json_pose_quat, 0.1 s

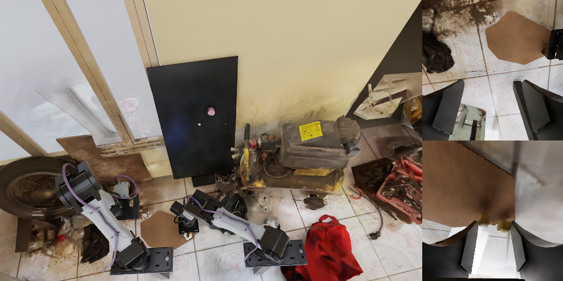R 186 116 28, -2 16 -99, 8 -98 -16, 49. L 216 354 323, 41 -1 -91, -1 -100 1, 87. Camera -148 -25 1443, 54 -1 -84, -5 -100 -2
{"right": {"position": [0.186, 0.116, 0.028], "rotation": [0.079, -0.996, -0.040, 0.008], "gripper": 0.049}, "left": {"position": [0.216, 0.354, 0.323], "rotation": [0.007, 0.978, -0.004, 0.209], "gripper": 0.087}}

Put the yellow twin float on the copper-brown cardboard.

{"right": {"position": [0.188, 0.118, 0.029], "rotation": [0.082, -0.996, -0.040, 0.006], "gripper": 0.013}, "left": {"rotation": [0.007, 0.978, -0.004, 0.210]}}
